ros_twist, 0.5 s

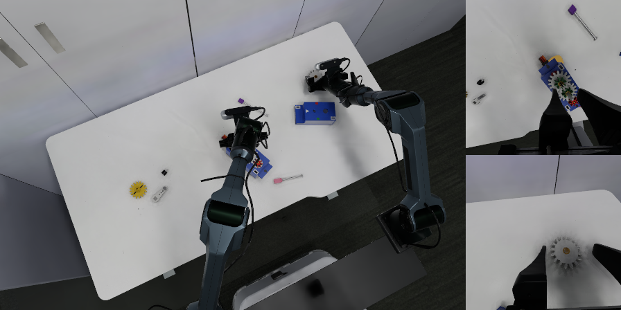R 557 -388 35, 71 -6 -70, -9 -100 0, 85. L 414 0 138, 13 -3 -99, -23 -97 0, 38. Camera 132 192 1229, 23 -13 -96, -43 -90 2

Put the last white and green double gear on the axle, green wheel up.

right_twist: {linear: {x: 0.013, y: -0.003, z: -0.022}, angular: {x: 0.00, y: 0.00, z: 0.00}}
right_gripper: {position: 0.085}
left_twist: {linear: {x: 0.000, y: 0.000, z: 0.000}, angular: {x: 0.00, y: 0.00, z: 0.00}}
left_gripper: {position: 0.038}
